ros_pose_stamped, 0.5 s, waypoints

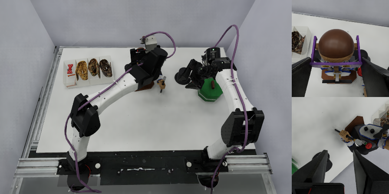R 355 -200 200, 42 44 -80, 29 76 57, 53. L 452 2 275, 95 19 -25, 20 -98 1, 81. Camera -170 17 962, 50 -3 -87, -2 -100 3
right_pose: {position: {x: 0.3550, y: -0.1999, z: 0.1996}, orientation: {x: 0.206, y: 0.925, z: 0.274, w: 0.165}}
right_gripper: {position: 0.0529}
left_pose: {position: {x: 0.4518, y: 0.0019, z: 0.2747}, orientation: {x: -0.785, y: -0.082, z: -0.611, w: 0.060}}
left_gripper: {position: 0.0812}

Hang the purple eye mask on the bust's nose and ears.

right_pose: {position: {x: 0.3550, y: -0.1997, z: 0.1996}, orientation: {x: 0.205, y: 0.925, z: 0.274, w: 0.166}}
right_gripper: {position: 0.0526}
left_pose: {position: {x: 0.4538, y: 0.0026, z: 0.2703}, orientation: {x: -0.786, y: -0.080, z: -0.610, w: 0.062}}
left_gripper: {position: 0.0412}
